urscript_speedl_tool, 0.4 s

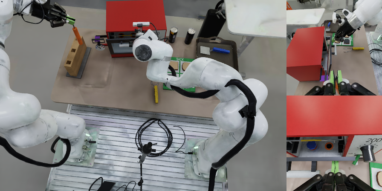R -1 923 723, -4 71 71, 100 0 5, 0. L -322 722 682, 82 57 7, 9 0 -100, 5. Camera 1170, 2 92 39, 100 -2 0

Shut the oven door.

speedl(in_tool([0.056, 0.001, 0.045, 0.00, 0.00, 0.00]), a=5) # right
rq_move(254) # right
speedl(in_tool([0.000, 0.000, 0.000, 0.00, 0.00, 0.00]), a=5) # left
rq_move(255) # left
